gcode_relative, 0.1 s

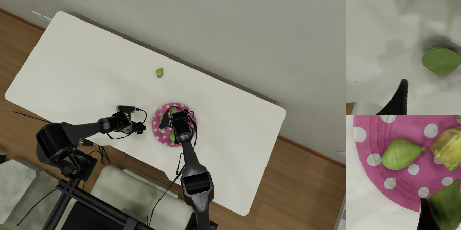R 355 -37 75, -2 -11 -99, 98 18 -4, 35. L 241 188 71, -4 2 -100, 41 -91 -4, 81. Camera 234 -54 1097, 16 8 -98, 46 -89 0

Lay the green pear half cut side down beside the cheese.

T1 G91 G1 X0.0 Y0.0 Z0.0 A0.0 B0.0 C0.0 S28.6
T2 G91 G1 X0.0 Y0.0 Z0.0 A0.0 B0.0 C0.0 S81.7
